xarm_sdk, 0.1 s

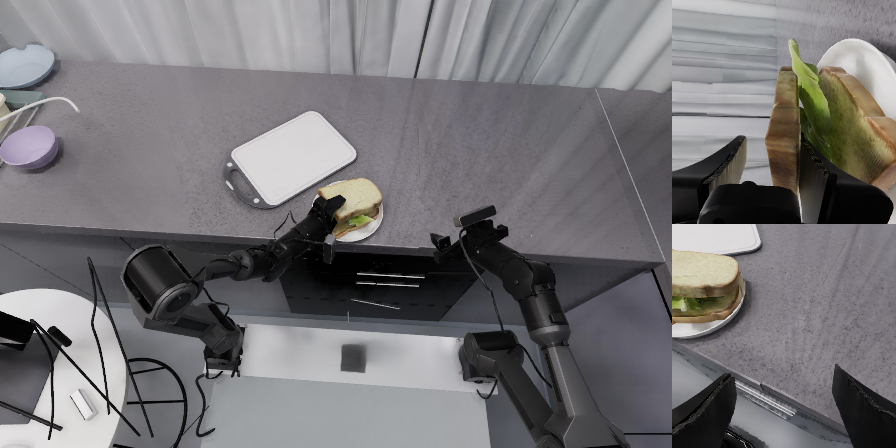R 213 -199 117, 70 35 -63, 46 -89 1, 71. L 283 45 82, 78 -62 -14, -10 9 -99, 39. Camera -180 24 815, 49 3 -87, 7 -100 0
right.set_servo_cartesian([213.4, -198.8, 116.6, 179.5, -51.3, 27.5])
right.set_gripper_position(606)
left.set_servo_cartesian([282.8, 45.0, 82.1, -97.9, 0.4, -128.5])
left.set_gripper_position(334)

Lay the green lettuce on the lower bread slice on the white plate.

right.set_servo_cartesian([213.4, -198.9, 116.6, 179.4, -51.1, 27.7])
right.set_gripper_position(614)
left.set_servo_cartesian([285.0, 42.8, 72.7, -109.2, 0.2, -128.6])
left.set_gripper_position(513)
